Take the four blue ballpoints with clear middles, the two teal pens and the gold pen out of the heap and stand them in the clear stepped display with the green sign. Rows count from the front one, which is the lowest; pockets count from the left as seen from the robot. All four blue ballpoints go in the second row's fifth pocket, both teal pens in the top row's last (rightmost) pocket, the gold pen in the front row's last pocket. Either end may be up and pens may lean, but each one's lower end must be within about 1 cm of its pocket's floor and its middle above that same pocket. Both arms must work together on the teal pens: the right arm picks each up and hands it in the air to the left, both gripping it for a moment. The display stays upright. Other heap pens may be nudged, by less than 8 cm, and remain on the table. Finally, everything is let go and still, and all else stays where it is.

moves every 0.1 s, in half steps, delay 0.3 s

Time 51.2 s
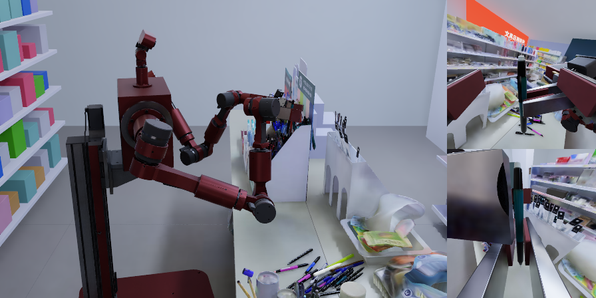C520 R562629690553531579583499444009e532679605 L565621690569493428430471435092e474692761 E500526

L500500500500500500460
L500500500500500500460
L500500500500500500470
L500500500500500500484
hold
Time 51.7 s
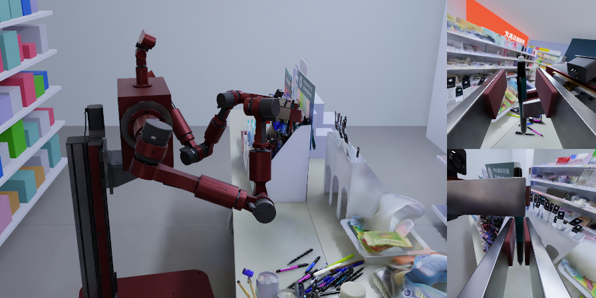C520 R562629690553531579583499444009e532679605 L565621690569493428430472435021e474691761 E500526

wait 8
R500500500500500500540
R500500500500500500540
R500498500500500500521e494508517
Re494508517
hold
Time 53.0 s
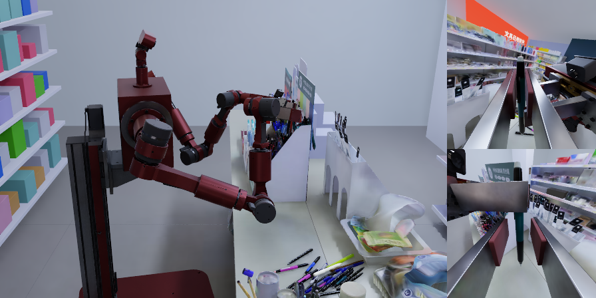C520 R562629690553531579583499444049e532679606 L565621690569493428429471435009e474691761 E500526

hold
hold
hold
hold
hold
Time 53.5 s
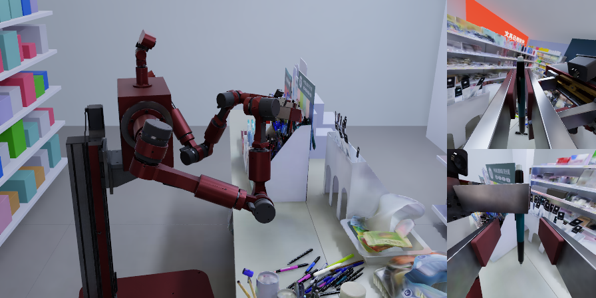C520 R561629690553531579583499445049e531679607 L565621690569493428429471435008e475691762 E500526

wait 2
L512504527506494499500e508496516
L545512599523480499500e531486559
L572510683539466499500e552468605
L576488738544456498500e558452629
L553464728538456497500e548446618
L527462656523470497500e529458579
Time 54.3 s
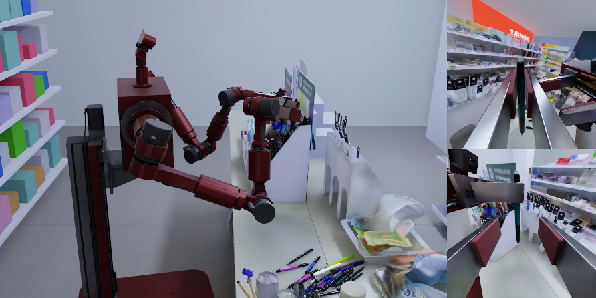C520 R561629690553531579583499445049e531679608 L573623710578503438439483423009e479688771 E500526

L509480566509488498500e513480534
L503496513
hold
hold
hold
